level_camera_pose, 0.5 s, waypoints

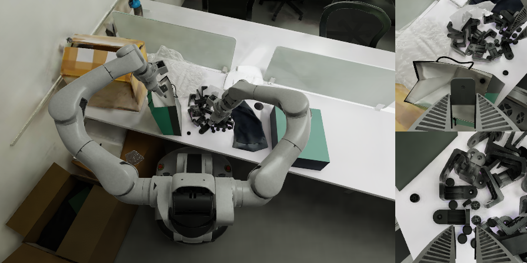R 105 1212 717, -19 96 18, 72 1 70, 32. L -174 994 767, 19 95 25, 46 14 -88, 37. Camera 1294, 1 88 47, 100 -2 0
R526803429481596518572501570032 L457748442519595525546514412037

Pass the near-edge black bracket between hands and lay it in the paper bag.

R527803430482596519571500570032 L454763450515596523544515411000
